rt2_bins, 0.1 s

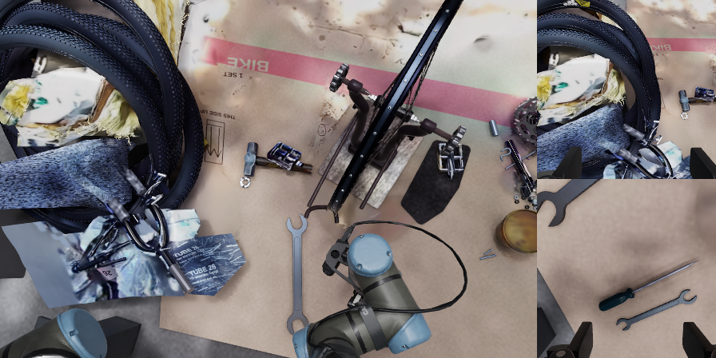R 348 -278 235, -20 -14 -97, 94 -29 -15, 73. L 375 434 752, 49 -1 -87, 0 -100 1, 87. Camera 381 -141 1217, 17 17 -97, 26 -96 -12

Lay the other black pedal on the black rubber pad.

0 114 146 134 125 132 145 42 128 128 128 128 128 128 1
